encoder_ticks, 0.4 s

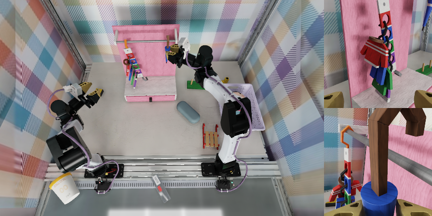R joints 17 108 89 27 -46 -2, 487 -35 375, 46 88 9, 87 -47 14, 23. L joints 32 80 33 65 71 -16, 345 333 278, 76 -64 9, -65 -76 1, 57. Camera -161 1 954, 50 0 -87, -1 -100 -1
2246,3278,3065,2352,1529,2020,23,2412,2958,2420,2783,2858,1864,57

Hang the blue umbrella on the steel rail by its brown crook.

2237,3314,3100,2350,1532,2019,0,2412,2958,2420,2783,2858,1864,57
